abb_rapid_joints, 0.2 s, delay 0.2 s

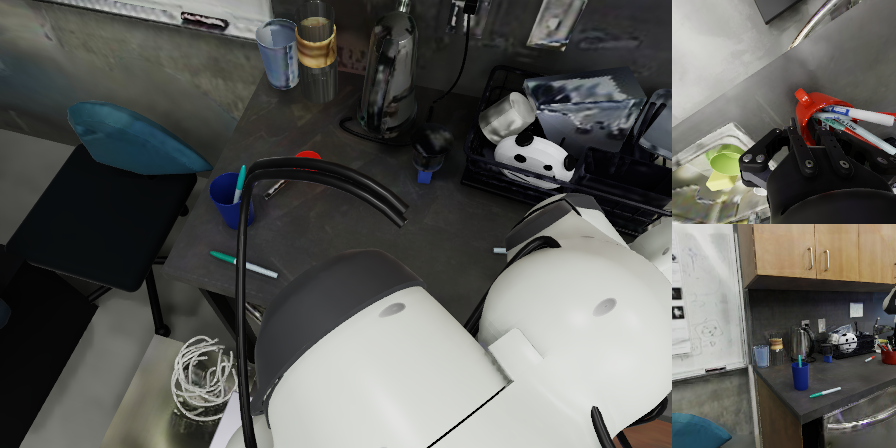R joints -17 -3 -22 -143 9 145 -17, 393 -291 70, 14 3 -99, 50 86 10, 28. Camera 14 -17 836, 47 17 -86, 31 -95 -2
MoveAbsJ [-16.6,-3.2,-21.7,-143.1,9.2,145.5,-17.5], vmax, fine, tool0;
g_MoveTo 27.8;

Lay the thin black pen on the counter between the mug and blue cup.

MoveAbsJ [-17.2,-11.3,-21.3,-141.5,3.2,137.5,-13.4], vmax, fine, tool0;
g_MoveTo 27.5;
